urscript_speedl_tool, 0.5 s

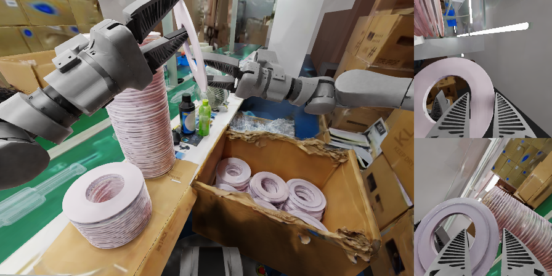R -22 114 467, -98 -16 11, -6 78 62, 75. L -49 0 383, 63 -42 66, -12 -89 -45, 52. Base. Camera 543, 1 59 81, 100 -2 0

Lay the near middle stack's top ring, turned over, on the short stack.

speedl(in_tool([0.053, -0.025, -0.049, 0.01, -0.02, 0.01]), a=5) # right
rq_move(93) # right
speedl(in_tool([0.001, 0.000, 0.000, 0.00, 0.00, 0.00]), a=5) # left
rq_move(169) # left
set_base([0.000, 0.000, 0.000])
